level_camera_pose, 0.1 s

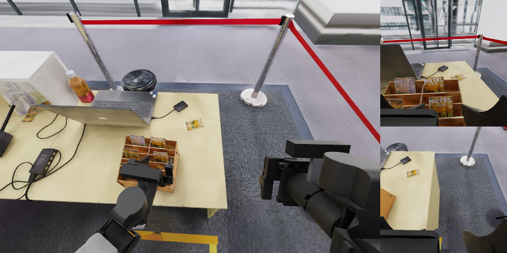R 223 415 109, 4 69 72, 100 -2 -4, 74. L -106 507 205, 16 13 98, 99 2 -16, 74. Camera 644, 0 82 57, 100 0 0
R556604277504569572600498496074 L474627301516513598599502484074

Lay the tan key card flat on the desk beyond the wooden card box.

L474625306514513598599501486074
